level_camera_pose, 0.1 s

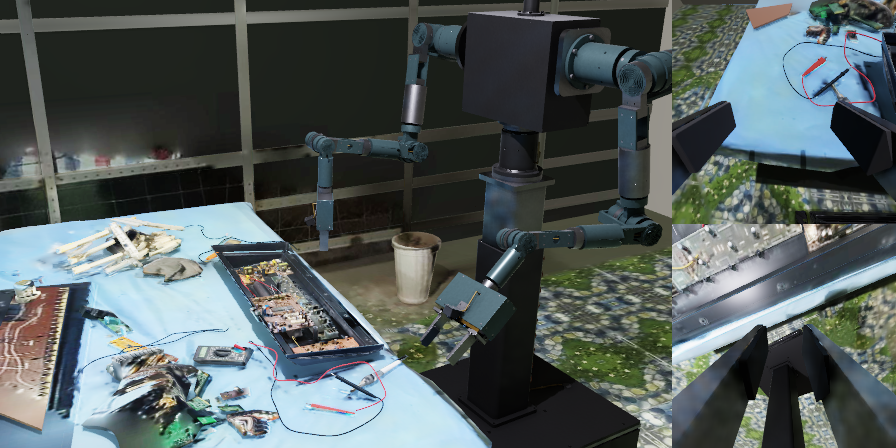R -34 769 1941, -3 100 0, -3 0 100, 27. L 211 751 1322, -65 66 -38, -49 2 87, 80. Base. Camera 880, 0 34 94, 100 0 0
R491692735497600500497500600027 L553688580435566462451502587080 B500500500

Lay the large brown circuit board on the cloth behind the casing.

R491692735497600500498500600026 B510501509
